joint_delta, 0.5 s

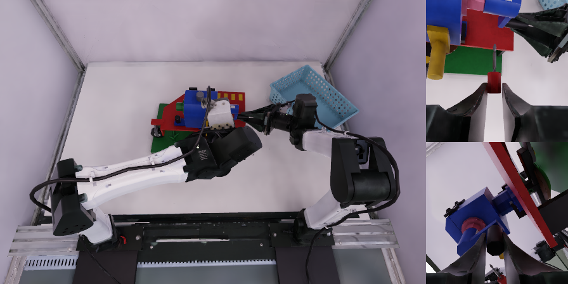R joints 1 97 42 26 -56 94, 361 -138 162, 48 84 -26, -51 3 -86, 17. L joints -69 100 88 -38 -46 -59, 248 -69 223, 84 -16 -52, -2 -96 27, 14. Camera -89 -10 837, 47 -2 -88, -2 -100 1

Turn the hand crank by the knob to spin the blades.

R495536573471496496483 L500500500500500500486
